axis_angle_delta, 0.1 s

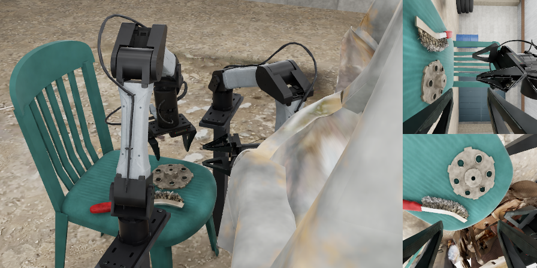R -54 28 529, 5 3 -100, 72 69 6, 82. L 32 76 503, -90 -43 0, 1 -2 100, 53. Camera 415 -1039 1296, -29 80 -52, 94 34 0

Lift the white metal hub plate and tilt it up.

right position: -1.6 2.3 -1.8; rotation: -0.05 0.19 0.98 9.0; gripper: 8.2
left position: 0.0 -0.1 -0.2; rotation: -0.68 -0.40 -0.61 1.5; gripper: 5.2
